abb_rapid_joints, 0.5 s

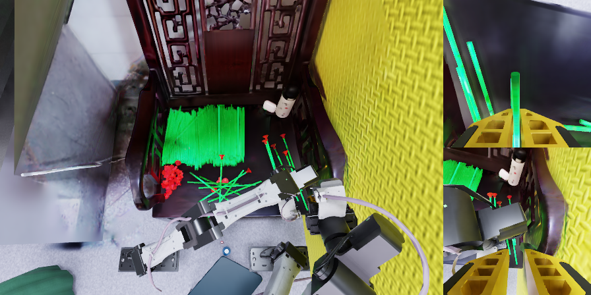R joints -43 43 77 -80 -27 -43, 163 -280 326, 77 -9 -64, 9 -97 24, 14. L joints -65 141 129 -65 -2 102, 235 -250 55, 14 -18 -97, -22 95 -21, 4. Camera 75 -45 906, 36 1 -93, -1 -100 -2
T_ROB_R: MoveAbsJ [-43.3,42.9,77.0,-79.7,-26.9,-43.3], vmax, fine, tool0;
T_ROB_R: g_MoveTo 13.9;
T_ROB_L: MoveAbsJ [-65.1,141.3,129.2,-64.8,-2.5,101.9], vmax, fine, tool0;
T_ROB_L: g_MoveTo 4.2;

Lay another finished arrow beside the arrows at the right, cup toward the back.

T_ROB_R: g_MoveTo 12.9;
T_ROB_L: MoveAbsJ [-65.9,141.3,126.4,-63.0,-1.8,103.8], vmax, fine, tool0;
T_ROB_L: g_MoveTo 0.0;
